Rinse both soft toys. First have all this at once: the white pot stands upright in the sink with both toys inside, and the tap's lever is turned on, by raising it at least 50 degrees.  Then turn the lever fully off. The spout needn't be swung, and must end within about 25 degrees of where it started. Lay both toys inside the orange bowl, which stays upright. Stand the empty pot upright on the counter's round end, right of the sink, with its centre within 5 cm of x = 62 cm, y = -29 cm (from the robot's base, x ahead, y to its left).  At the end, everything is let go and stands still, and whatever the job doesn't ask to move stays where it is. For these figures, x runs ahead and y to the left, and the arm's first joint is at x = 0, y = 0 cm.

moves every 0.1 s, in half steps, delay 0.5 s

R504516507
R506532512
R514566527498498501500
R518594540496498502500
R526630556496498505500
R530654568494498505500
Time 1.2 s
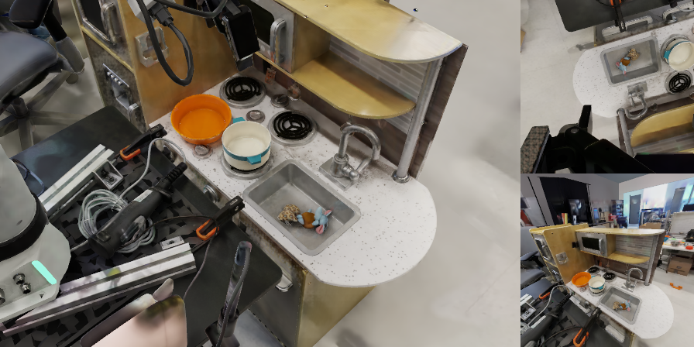C550 R487609394513598515453493588088e365547345

R534670575494498505500
R535676578494498505500
R535678578494500505500
R538676579495500507500
R538678579495500507500
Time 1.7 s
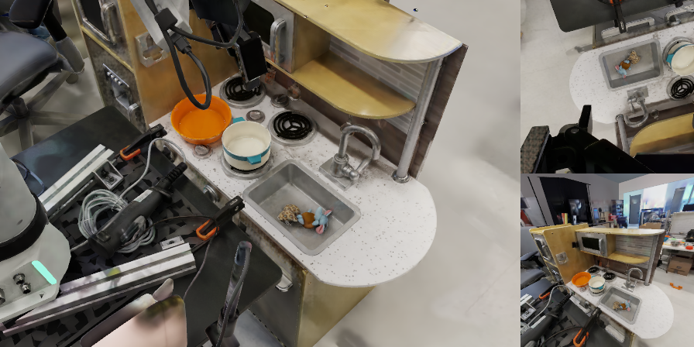C550 R490624399512598513452494588088e371544348

R540678578495500507500
R544680578492500506500
R550680580492498506500
R553682583492496506500
R555684582492496506500
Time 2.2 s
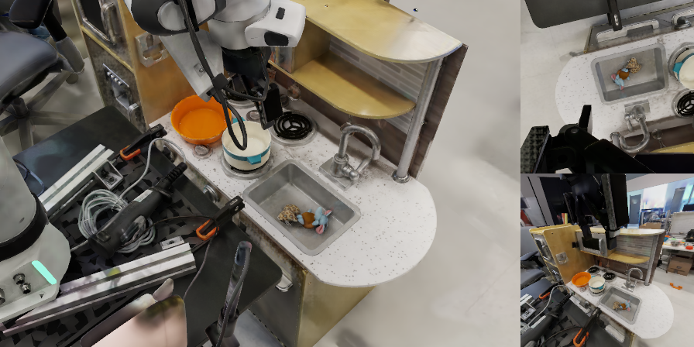C550 R495656412509599510450496586088e394537362

R557688581493494504500
R557690581493494504500
R555690582494494505500
R555690582496494505500
R555684577497496504500
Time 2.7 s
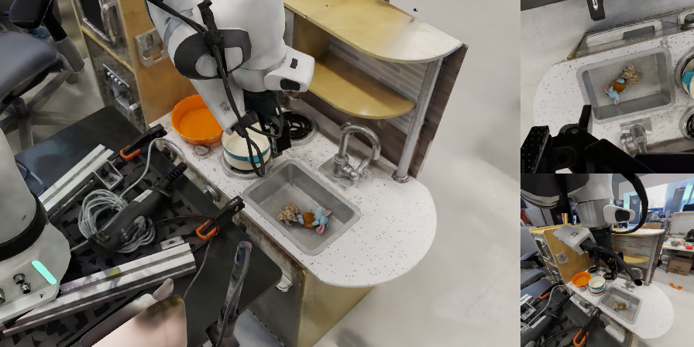C550 R500688424505600506450497587088e423543385

R554678571496498502500
R551670560
R550662553
R544644547
R541628540
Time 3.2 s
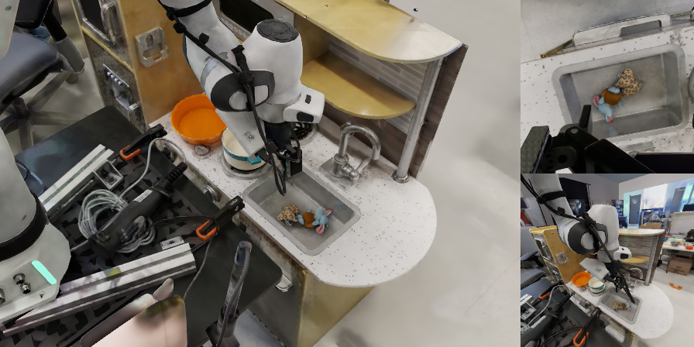C550 R506721437501600501447500585088e446564406

R535598534
R531572529504504498500
R523542524504504498500
R517520520504504498500
R513508516504504500500
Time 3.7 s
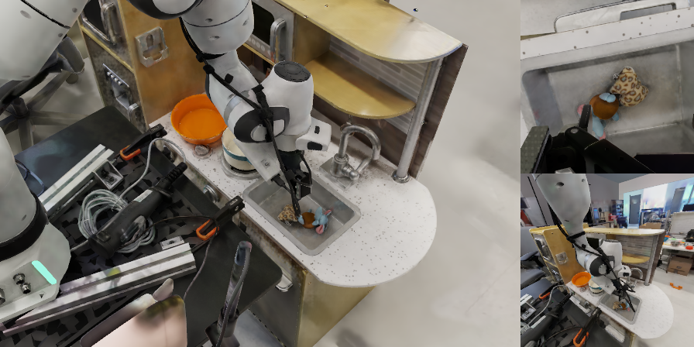C550 R512750444499600498445501584088e458589417

R509500513504504500500
R505500511504504500500
R505500509504504500500
R504500507
R502502504
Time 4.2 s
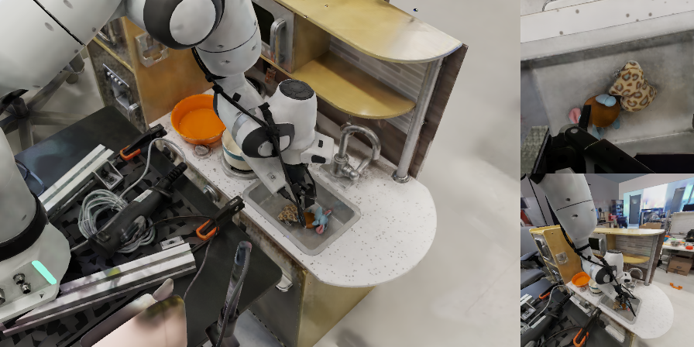C550 R515762447500600498445501583088e461602419

hold
hold
hold
hold
hold
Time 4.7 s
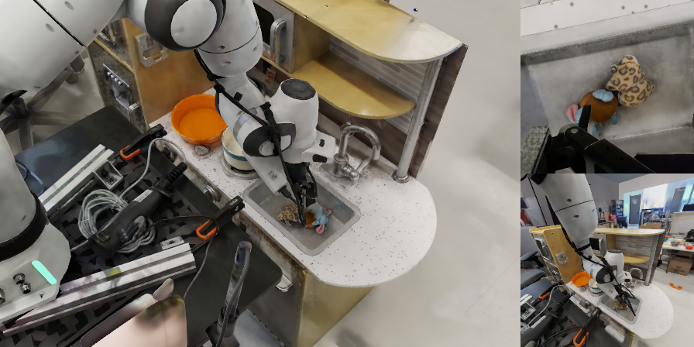C550 R516761448500600500446500584088e461602419

hold
hold
R500508500498512501495
R499516498498524501495
R496532497498542501486
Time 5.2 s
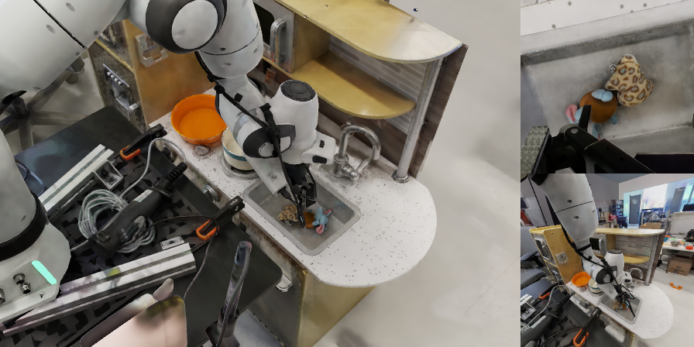C550 R516762449500600501447500585088e461603418

R495544496498554501490
R496554497497548499488
R499560498496538497500
R504560500496522497500
R506560499496512497500
R511554499495504496500
R511548499495502496500
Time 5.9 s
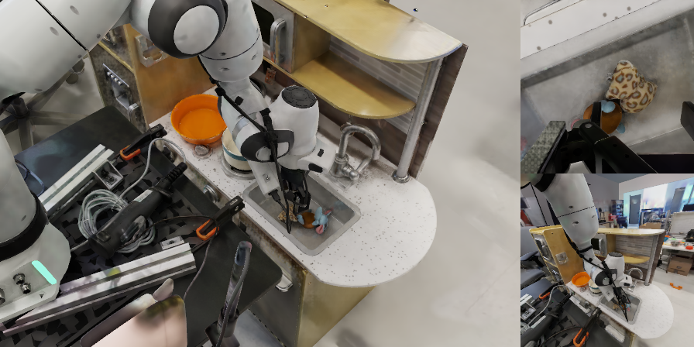C550 R515766448499600502466498594072e462606419

R511532499
R509518500
R509506500496500497460
R508500498496500497460
R507498496495500498460
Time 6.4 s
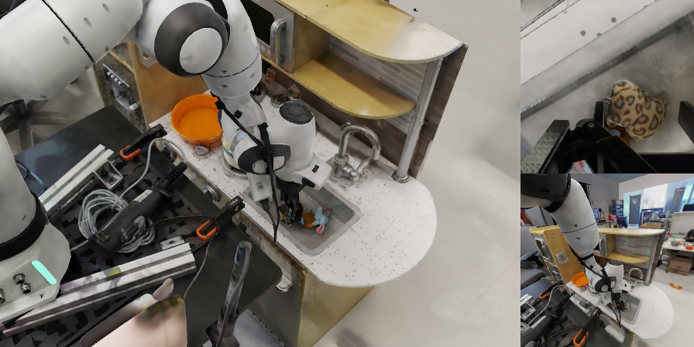C550 R514776448499600502478498597069e462615420

R504498495495500498460
R502500495495500498460
R498500496496500500460
R496502497498500501460
hold
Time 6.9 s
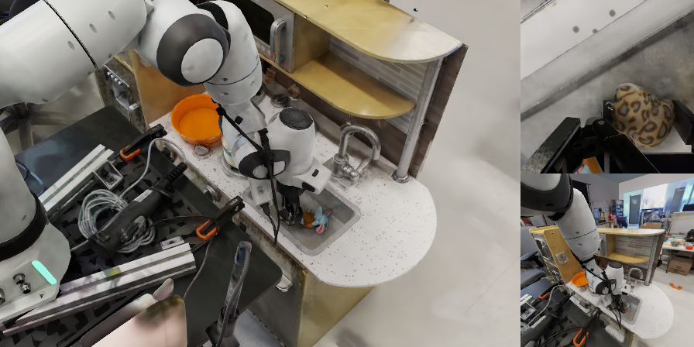C550 R515779449500600502478498598054e462619420

hold
hold
hold
hold
hold
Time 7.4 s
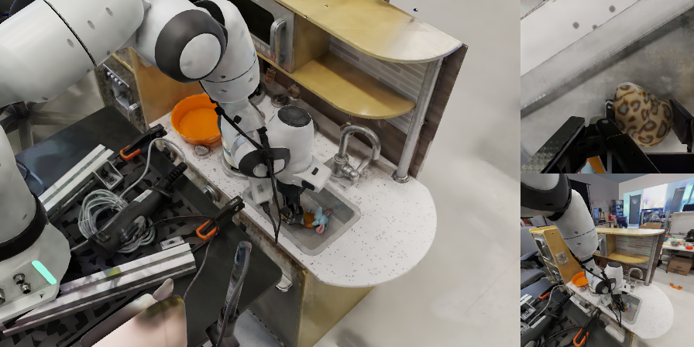C550 R515779448501600500478500598051e461619422

hold
R500478500
R500456500
R500426500
R497396499
R490364494
R484342490
R470330495
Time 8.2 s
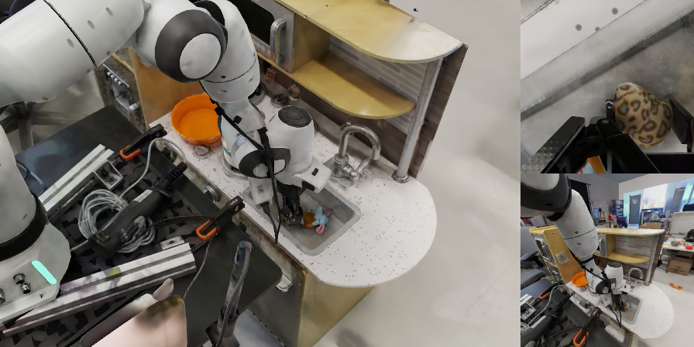C550 R515779448501600500478500598051e460618422

R459326499
R427342528496506502490
R398362556498514501490
R374388582497520499490
R363408597499522498490
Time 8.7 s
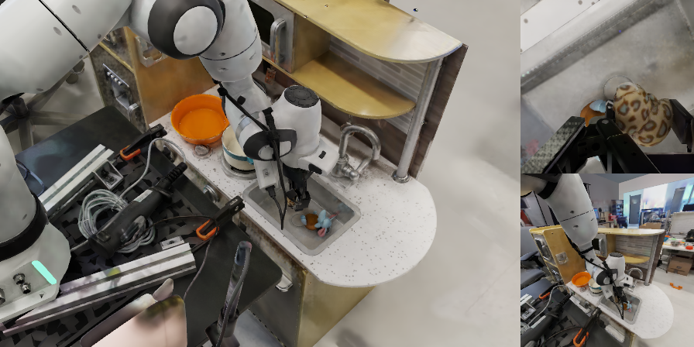C550 R519763450502600502479499598051e459606421

R366432598499522498490
R374448596499520498490
R394466579499518498490
R414478564499516498490
R438484541499512498490
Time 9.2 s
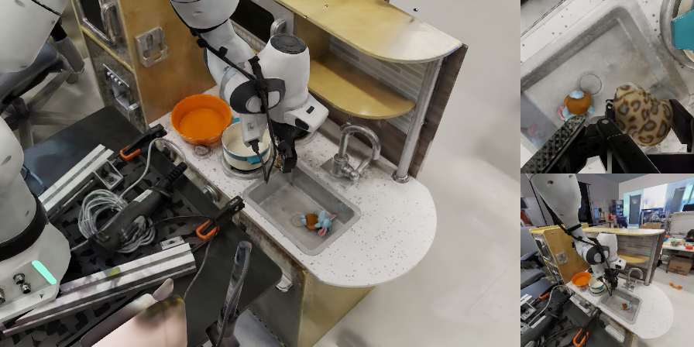C550 R509740462501600502486498599051e448586424

R457486526499510498490
R478488509
R490488498
R496490493
R496490493
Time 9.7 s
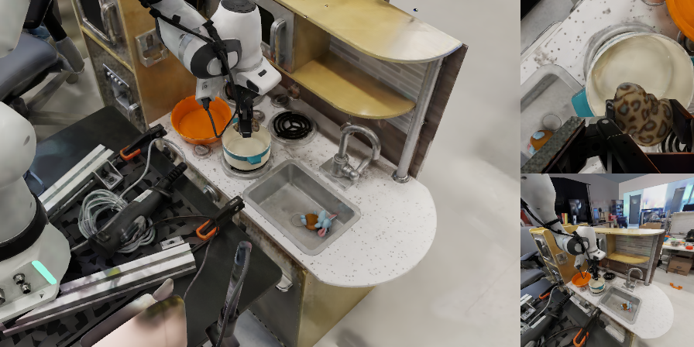C550 R487734483502600502497498600051e433580433

R495490494
R493490495
R493490495
R493490495
R493490495
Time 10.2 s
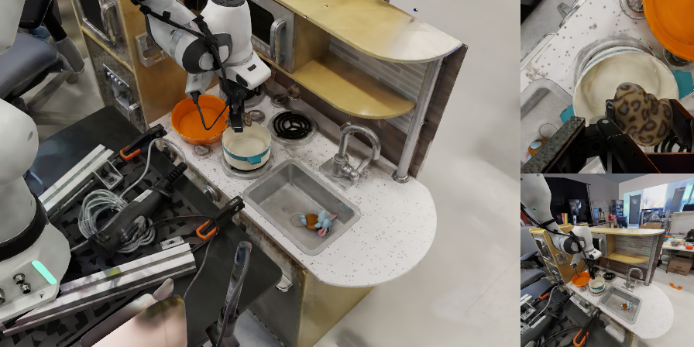C550 R484734485503600502501498600051e429580435

R495492496
R496494497
hold
hold
hold
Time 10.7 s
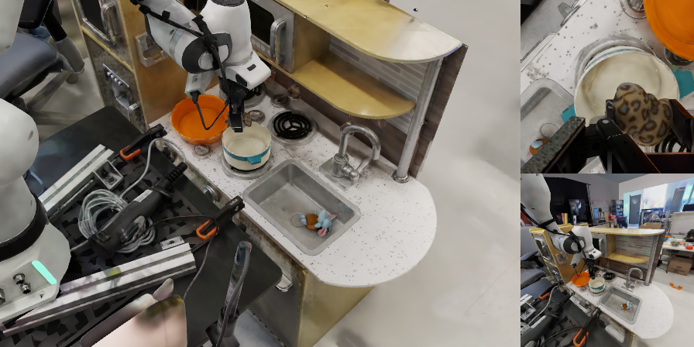C550 R484734485503600502501498600051e429580435

hold
hold
R504518500
R507534496
R509560495
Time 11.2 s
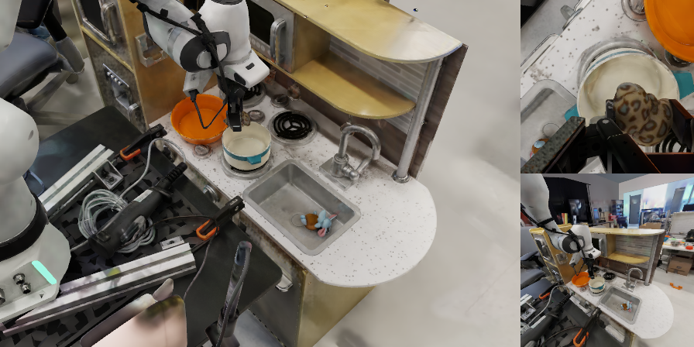C550 R483733485503600502501498600051e429579434

R512584496
R515596503
R518602513
R517592520506498499490
R516582523508498498490
R516568523508498498490
R516560523508498498490
R515546521508496498490
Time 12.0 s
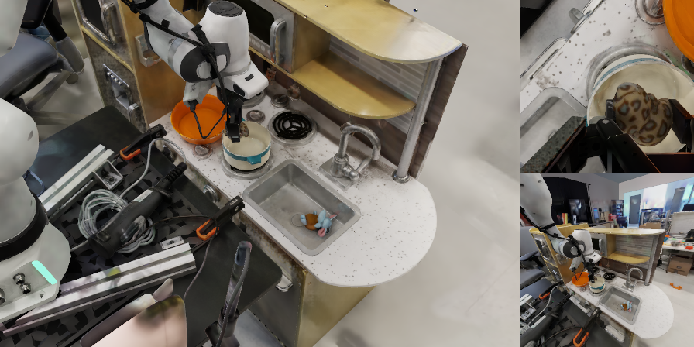C550 R482740481502600499502501600051e430584436

R514536522506496499490
R513528520506496499490
R512524519506498499490
R510522515506498499514
R510522515506498499514
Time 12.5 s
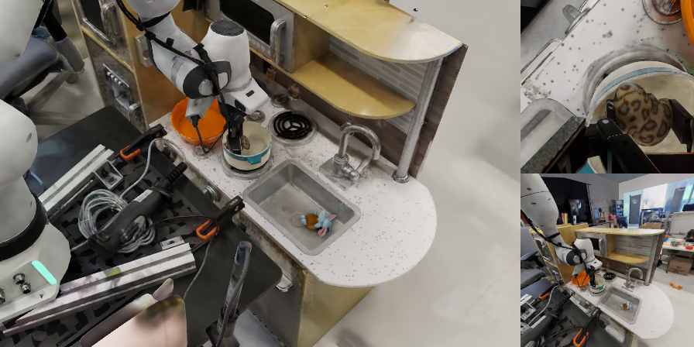C550 R483750481503600499502501600050e432592439

R508520512506498499514
R506516508504498500509
R505508504
R502502504
R499496503
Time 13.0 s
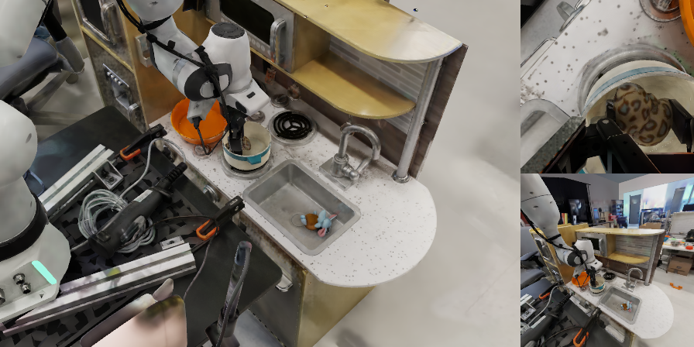C550 R483752483503600500502500600053e433594439

R496496502
R497496499
R496496497
R498496496
R498496496
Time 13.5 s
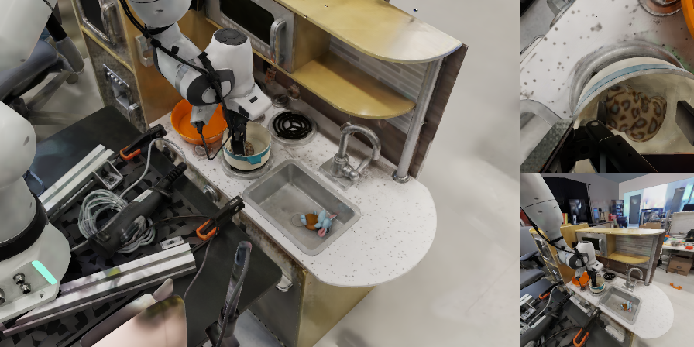C550 R485755484503600502501498600064e435597439

R498496496
R498496496
R498496496
R498496496
R498496496
R498474496
R498452496
R498412496
R497380495
R516374469
R532378443495502503500
R565418407494504505509
R591454379492506506509
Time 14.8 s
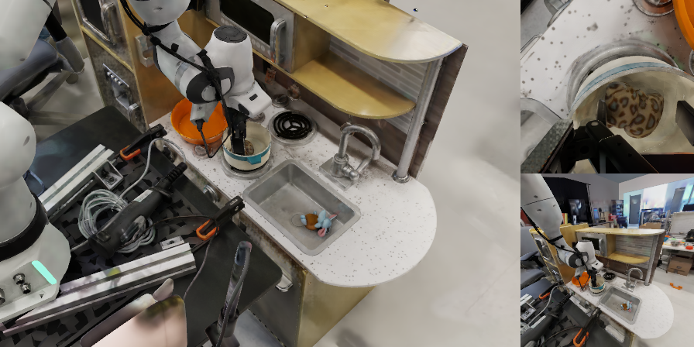C550 R485752485503600503501497600064e435595438

R611492365493506508512
R620518365493508508505
R614550377495506507508
R609576393494504505500
R597612417496502505507
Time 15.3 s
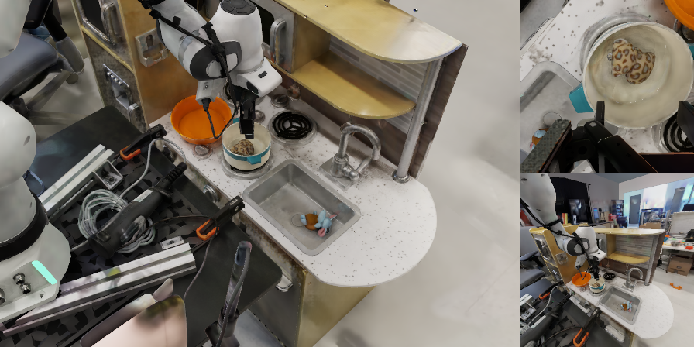C550 R492734480505600504503496600070e434581432

R586636436
R574640456
R569632467
R558604482500498500500
R549580491
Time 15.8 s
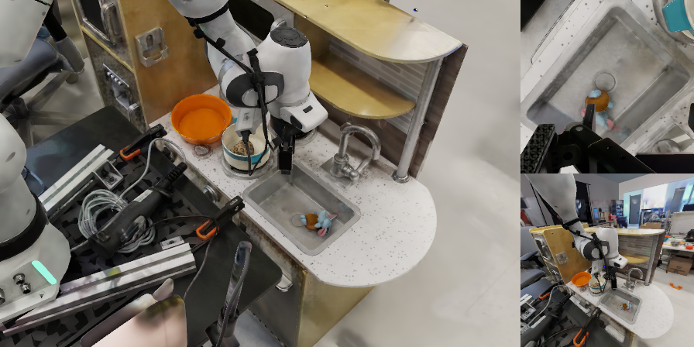C550 R514737454502600501509499600083e448583423

R537552502
R525532510
R517520512
R513514509
R510514506
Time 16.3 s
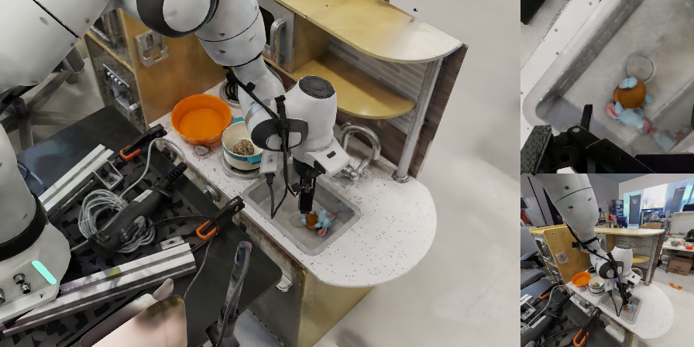C550 R524756442500600500510500600086e459599420

R510514502
R507514501
R504512500
R503508501
hold
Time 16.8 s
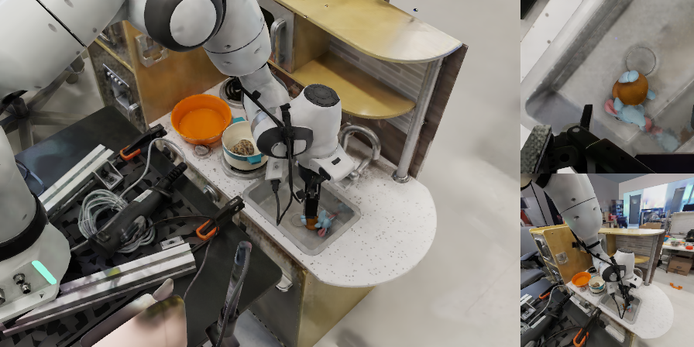C550 R527760443501600500509500600086e461604419

hold
R496496502
R496496500
R497496499
R497496499
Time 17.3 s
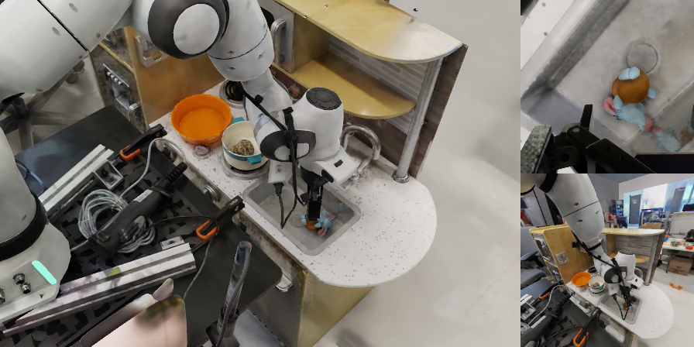C550 R528762443501600500508500600086e462606419

R497496499
R497496499
R497496499
R497496499
R501514497498510501490
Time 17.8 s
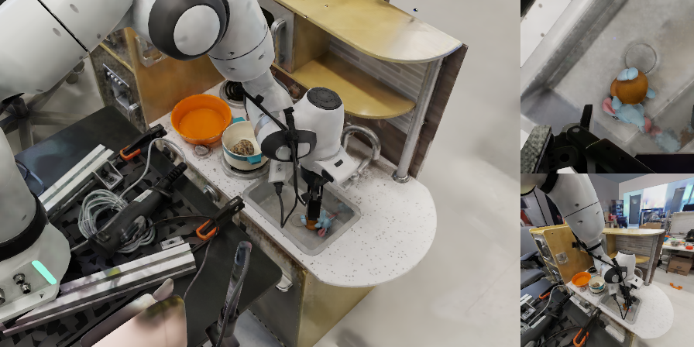C550 R528762443501600500509500600086e462607419

R504534495500520500490
R509556495500522500485
R512576494500522500493
R513582495500516500494
R514582497501510497500
R515572499501506497500
R516562501
R517544503
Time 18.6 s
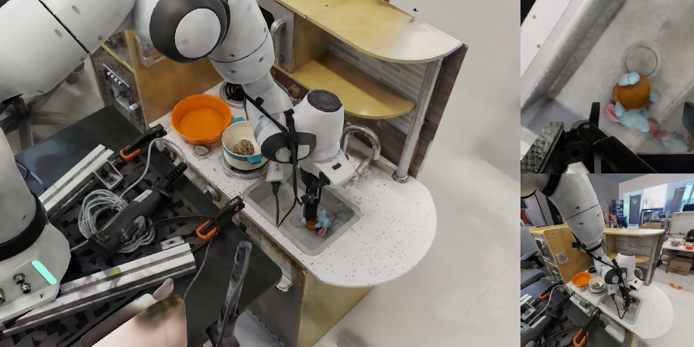C550 R528765443500600500517500599071e462609419

R517530503
R516518501503502496460
R513512500503502496460
R511510499502502499460
R510512497502502499460
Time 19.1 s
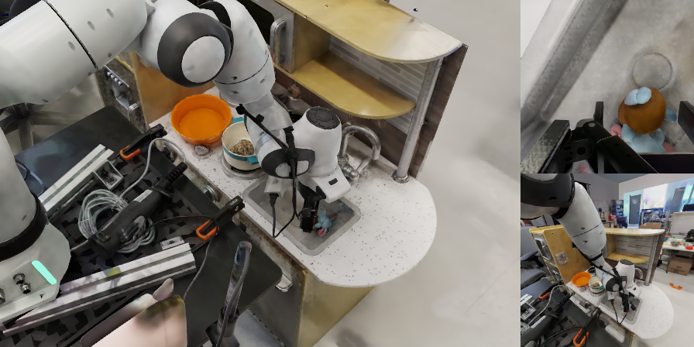C550 R527776442499600499521501598068e463620419

R507512496502500499460
R504510495500500500460
R503508496500498500460
R501504497500496500460
R498504496
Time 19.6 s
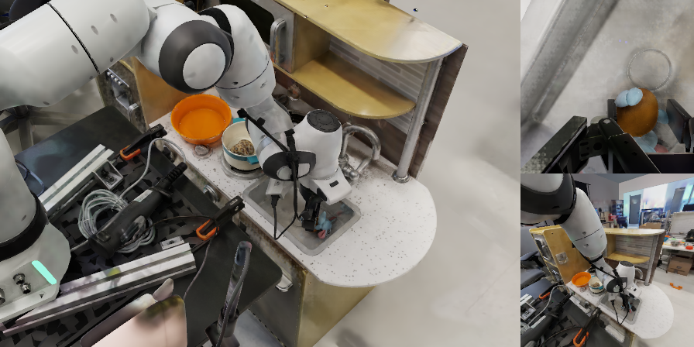C550 R529778443500600500522500598048e463622418

R496504497
R496504497
R496504497
R496504497
R496504497
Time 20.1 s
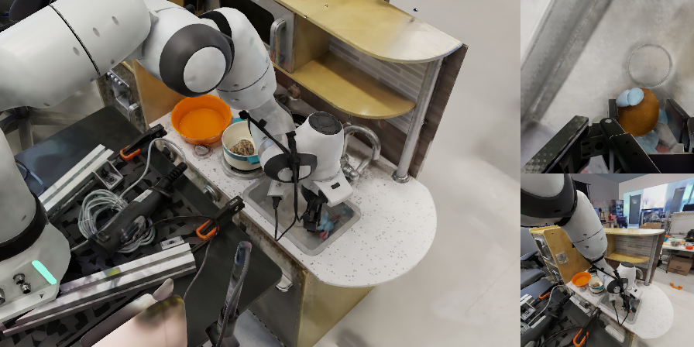C550 R530778443500600500523500597047e463624418

R496504497
R496504497
R496504497
R496504497
R496504497
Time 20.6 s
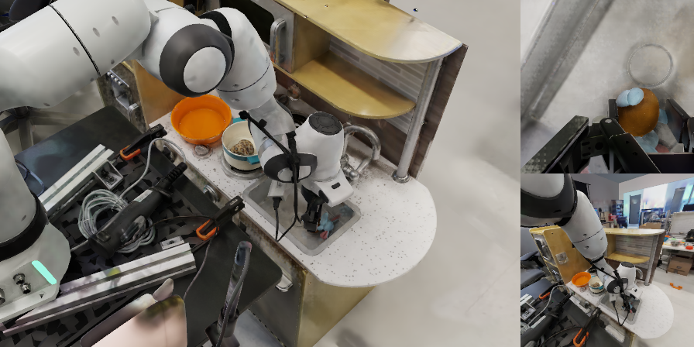C550 R530778443500600500522500598047e463623418

R496482497
R496460497
R496426497
R496394497
R492354502
R485322505
R454312528498498501490
R424314550499492503490
R389332577500488500490
R363350588498484501490
R350372592498484501490
R350386592499486498490
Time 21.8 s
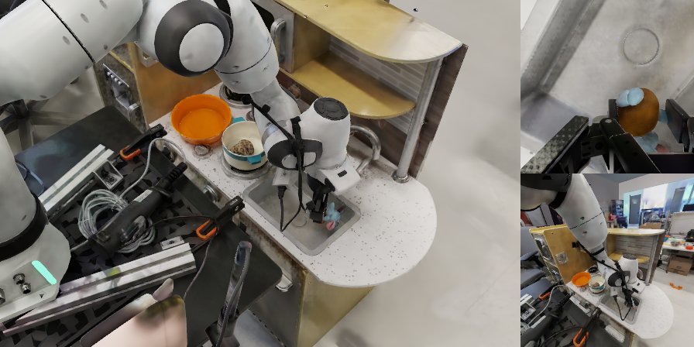C550 R533765443502600500522499598047e462612419

R354410592498488496490
R360428591498488496490
R381448579499490494490
R399462570499492494490
R427468546499496494490
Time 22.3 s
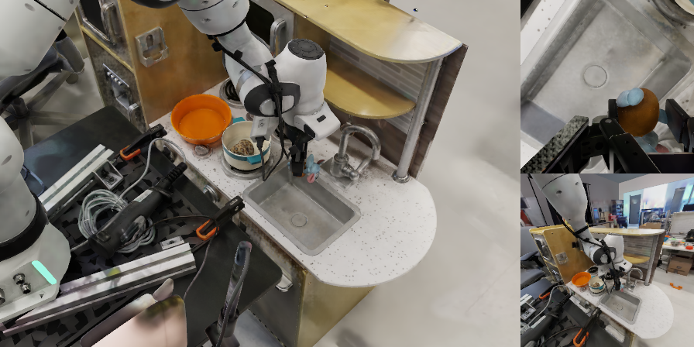C550 R517743461501600502511498599047e450591425

R447470532499498494490
R472468512499502494490
R487468500499502494490
R495468494499504494490
R495470491500504496490
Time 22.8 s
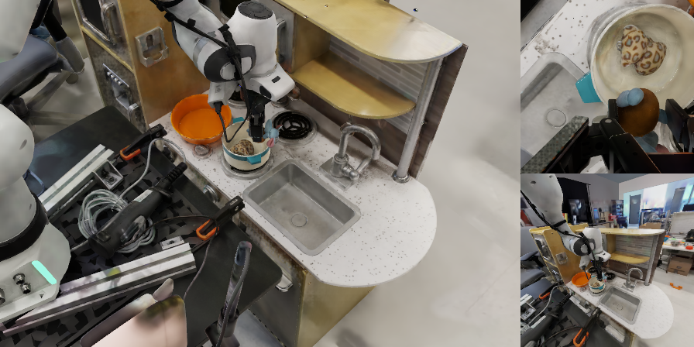C550 R493737481500600502501498600047e437583432

R492470493500504496490
R491470496
R488472495
R488476495
R490486494
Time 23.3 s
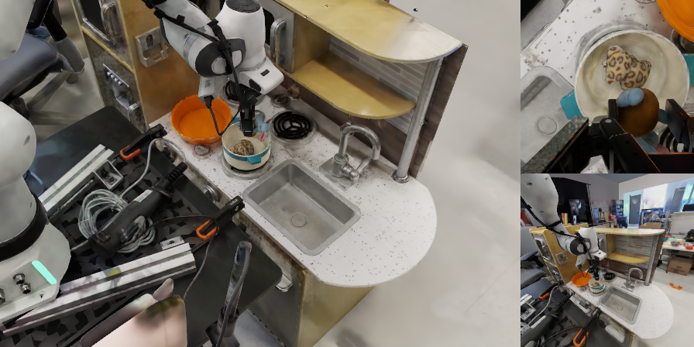C550 R489736484501600502499498600047e434583434

R495494494
R500502496
R504506498
R505506502
R505504504
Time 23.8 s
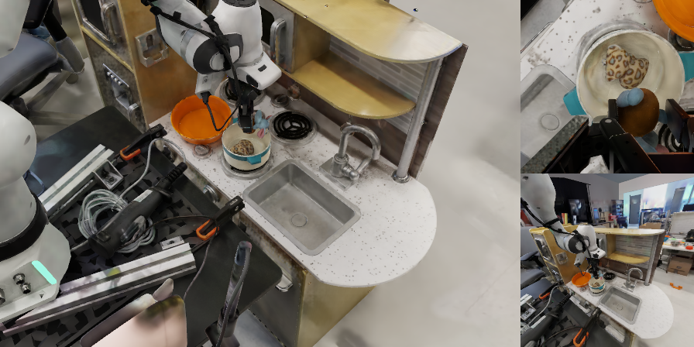C550 R489733484503600502500498600047e433581433

R505504504
R505504504
R505504504
R505504504
R505504504
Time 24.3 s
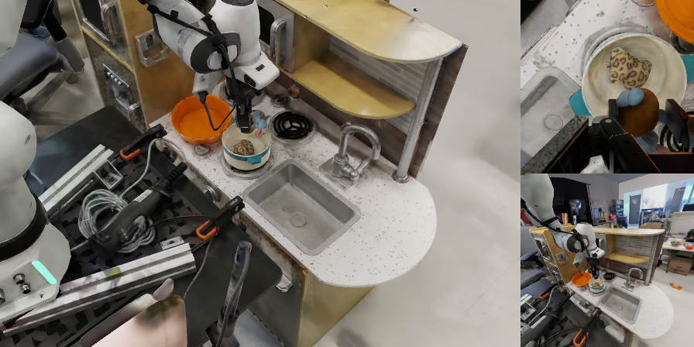C550 R488732483503600502501498600047e432579433

R501520497500488500490
R498534487499476498490
R497560481500470500490
R494578479500468500490
R495580485501476502490
R497574495504484503490
R500560504504490503490
R501550511505494504490
R503534510505494504490
R503522510505496504490
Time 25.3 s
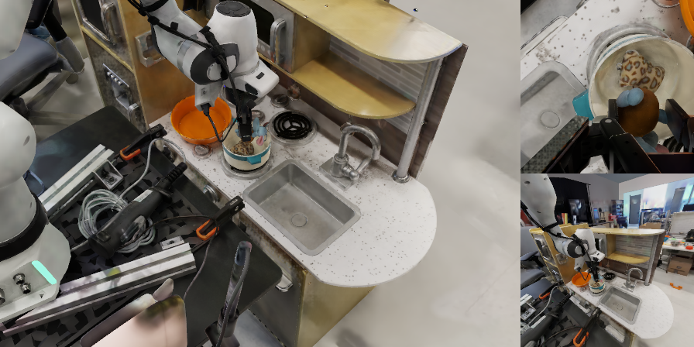C550 R488739480504600500489500599047e434583434

R502514508505496504490
R499512507505496504490
R496512506504496503514
R496512506504496503514
R496512505502496504514
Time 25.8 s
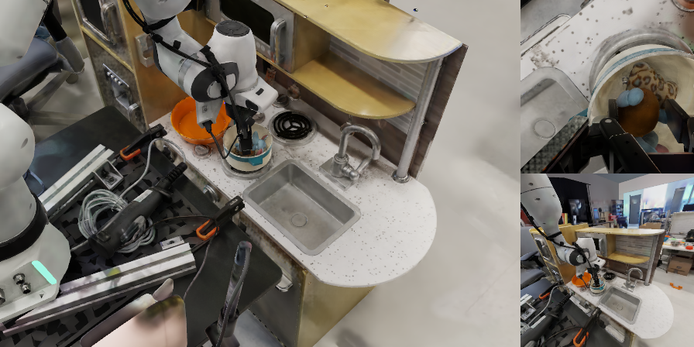C550 R488748479505600500485500599047e437590436

R497510504502498504508
hold
R501496502
R501494502
R498494501
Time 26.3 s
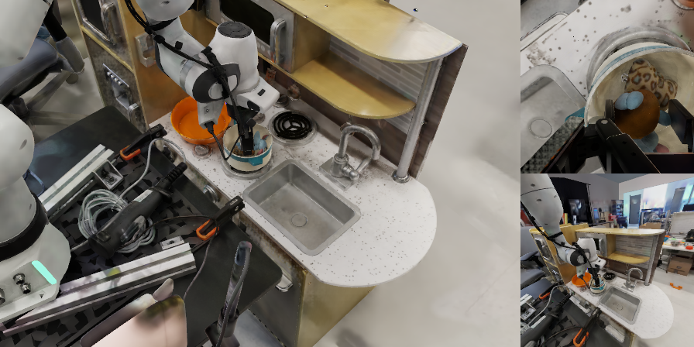C550 R488749479504600501484499599056e438591435

R497494499
R497494499
R496494497
R496494497
R496494497
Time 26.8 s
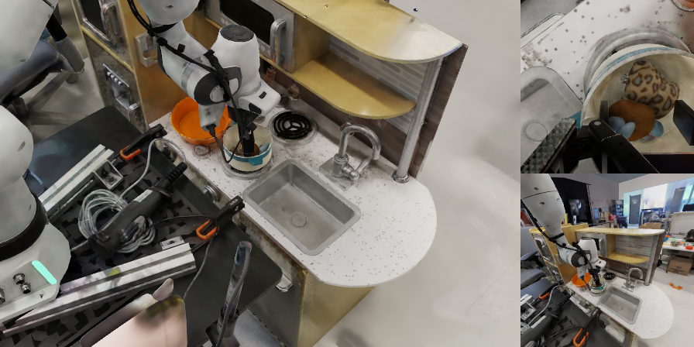C550 R488750480503600502483498599061e439592435

R496494497
R496494497
R496494497
R496496497
R495496496
R495498496
R495498496
R496500497
hold
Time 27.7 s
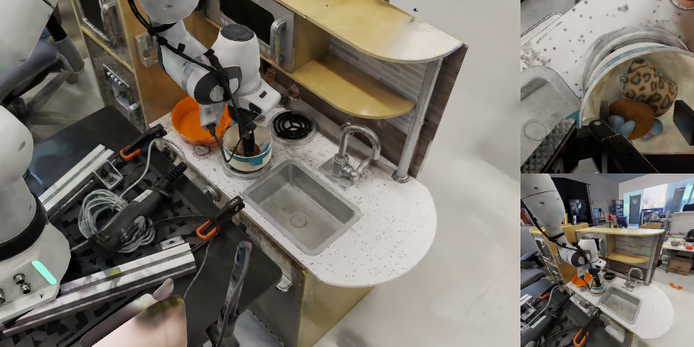C550 R488750480503600503484498599061e439592435

hold
R502480499
R502462499
R504438498500514500500
R503424496500526500500
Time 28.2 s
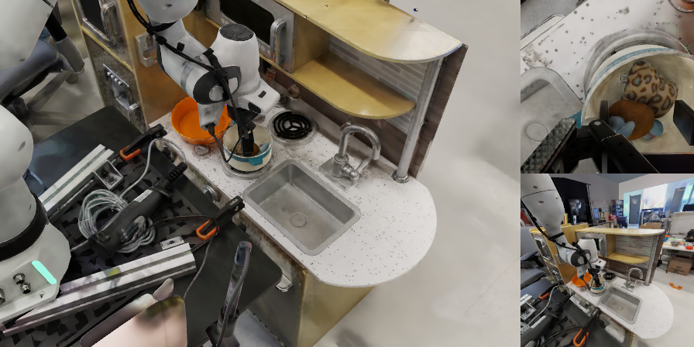C550 R487749480503600502483498599061e439591435

R505426493498548501500
R504436491498564501500
R503458489498568501500
R503474489498566501500
R504488491498552501500
R507496492497542499500
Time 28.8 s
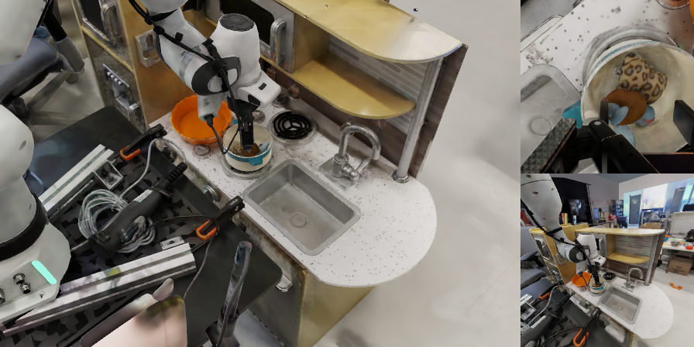C550 R488742481503600504490497599061e437586434

R508498494497528499500
R506500495497518499500
R507500496497512499500
R507500496497508499500
R508500498497508499500
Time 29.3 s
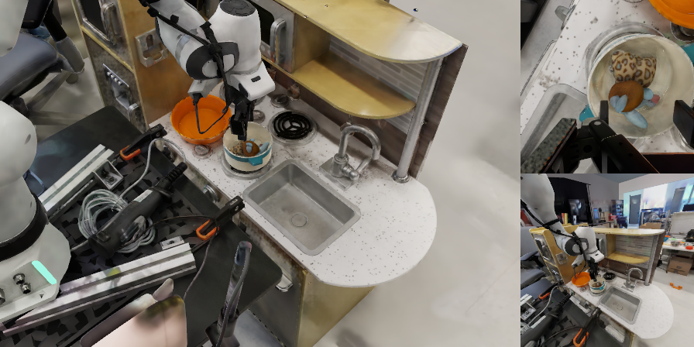C550 R488735480502600503525496597061e432580433

R506500499497506499500
R504500500
R504500503
R504500503
R505502502
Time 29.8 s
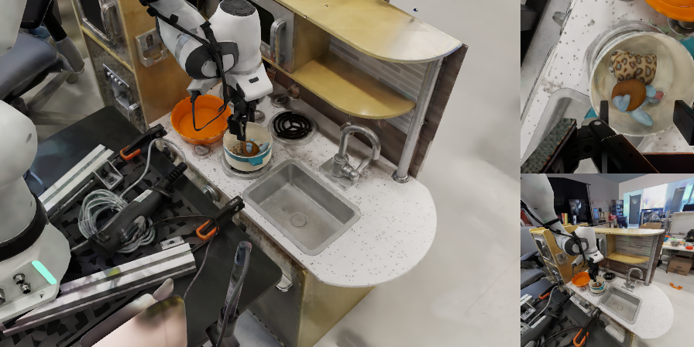C550 R488734480502600503532497595061e431580434

R505502502
R505502502
R504502503
R503502501
R503504501
